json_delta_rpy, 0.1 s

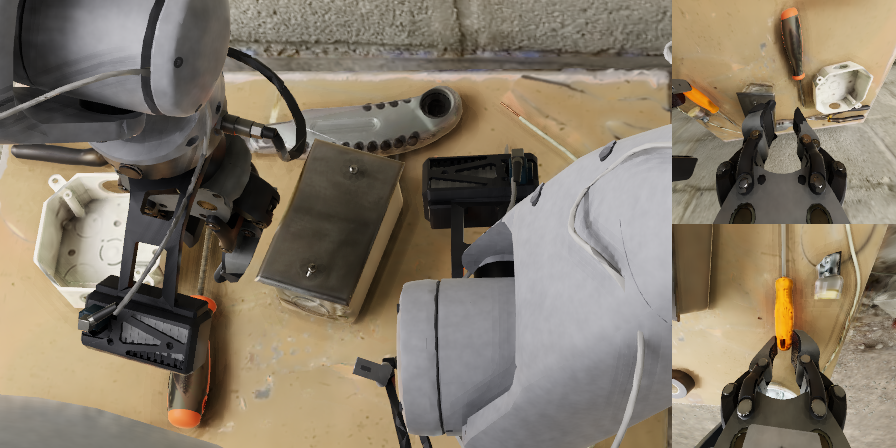R 345 -120 26, 34 4 -94, 11 -99 0, 19. L 393 69 99, 0 0 -100, 20 98 0, 22. Camera -4 -180 979, 41 18 -89, 11 -98 -14

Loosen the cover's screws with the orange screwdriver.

{"right": {"position": {"x": -0.1, "y": 0.0, "z": -1.6}, "grip": 0.00}}
